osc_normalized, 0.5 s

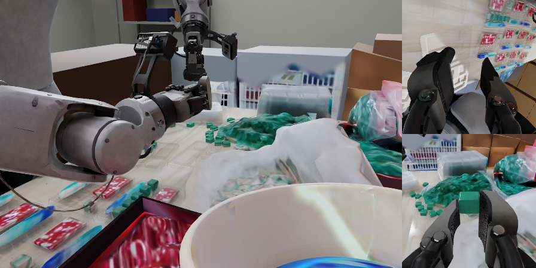R 445 -8 212, 32 94 13, 94 -33 7, 18. L 344 239 195, 21 -68 -70, 15 -69 71, 23. Camera 627 -610 352, -28 90 -34, 96 30 -1

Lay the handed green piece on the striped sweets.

[0.285, -0.243, -0.135, -0.153, 0.138, -0.137, 1.00, 0.053, 0.151, -0.249, 0.109, 0.121, 0.214, 0.62]
